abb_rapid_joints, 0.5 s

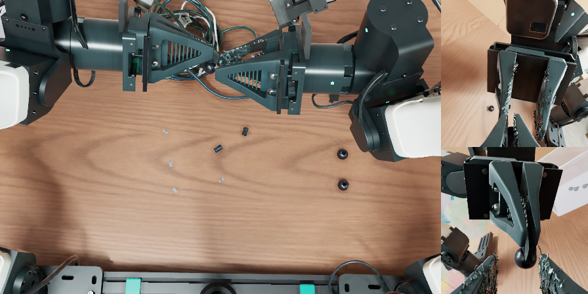R joints 20 95 27 63 -69 27, 253 -3 194, 4 100 -2, 84 -5 -53, 30. L joints -14 86 36 22 73 -13, 268 24 204, 3 -99 -15, -77 -12 62, 6. Camera -8 -9 685, 32 2 -95, 3 -100 -1
T_ROB_R: MoveAbsJ [19.7,94.8,26.7,62.7,-69.3,27.3], vmax, fine, tool0;
T_ROB_R: g_MoveTo 29.8;
T_ROB_L: MoveAbsJ [-14.1,86.0,36.0,22.2,73.0,-13.0], vmax, fine, tool0;
T_ROB_L: g_MoveTo 5.9;

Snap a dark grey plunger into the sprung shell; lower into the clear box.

T_ROB_R: MoveAbsJ [12.3,85.9,20.4,45.1,-64.0,30.9], vmax, fine, tool0;
T_ROB_R: g_MoveTo 34.8;
T_ROB_L: MoveAbsJ [-1.0,75.8,40.5,0.2,60.2,-5.0], vmax, fine, tool0;
T_ROB_L: g_MoveTo 0.0;
